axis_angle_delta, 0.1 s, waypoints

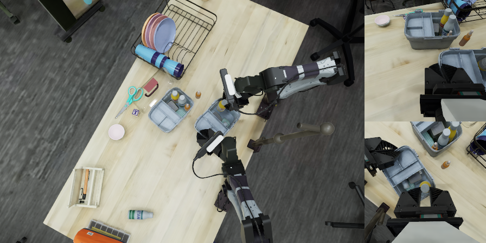R 203 -94 147, 43 35 -83, 64 -77 0, 25. L 243 76 91, 81 -28 -51, -33 -94 0, 5. Camera 239 257 1244, 9 -16 -98, -90 -45 -1

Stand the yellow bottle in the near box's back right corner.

right position: 0.4 0.0 -1.6; rotation: 0.53 -0.60 0.60 2.0; gripper: 0.0
left position: -0.1 0.0 0.0; rotation: 0.95 -0.25 -0.17 0.4; gripper: 0.0
